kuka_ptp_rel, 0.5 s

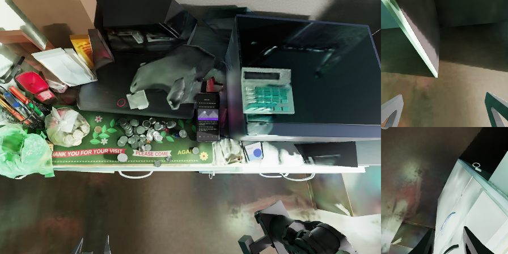R joints -72 -43 66 77 16 -8 96, 700 -249 60, 1 2 -100, 92 39 2, 32. L joints -6 9 1 -98 1 40 0, 594 300 -233, 78 9 -62, -1 -99 -14, 89. Torso joints -342. Base. Camera 824 0 590, 26 -10 -96, -3 -99 10

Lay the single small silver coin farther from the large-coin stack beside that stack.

R: PTP_REL {A1 -4.30, A2 0.57, A3 3.33, A4 -1.65, A5 -2.16, A6 2.49, A7 0.48}
R: GRIP(31.9)
L: GRIP(89.1)
